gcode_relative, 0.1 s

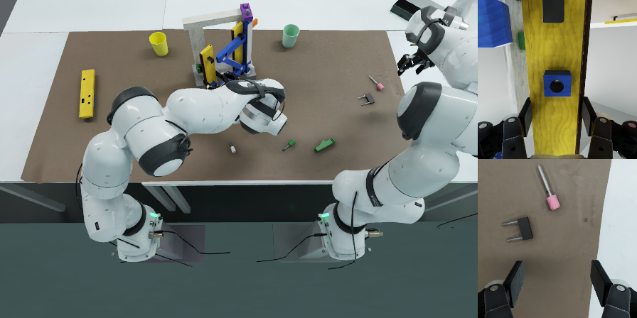R 504 -655 184, 10 1 -100, 8 -100 0, 69. L 491 108 176, 65 76 -1, -76 65 -1, 57. Camera -226 3 1034, 40 0 -92, -1 -100 0

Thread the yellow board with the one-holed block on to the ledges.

T1 G91 G1 X0.0 Y0.0 Z0.0 A0.0 B0.0 C0.0 S68.9
T2 G91 G1 X0.0 Y-0.5 Z0.0 A0.0 B0.0 C0.0 S17.5
